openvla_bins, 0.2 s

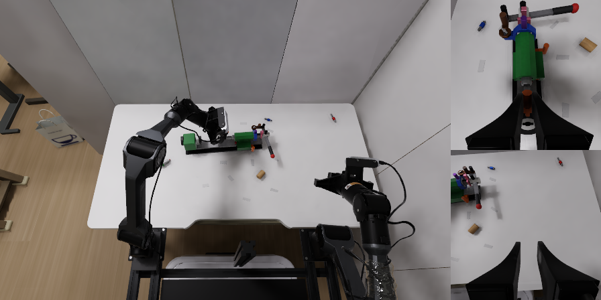R 345 83 809, 2 -21 98, 100 5 -1, 19. L -2 -76 1038, 64 31 70, 7 89 -45, 10. Camera 1012, 0 -46 -89

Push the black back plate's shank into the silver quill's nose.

128 128 128 128 128 128 49 129 127 128 128 128 128 0
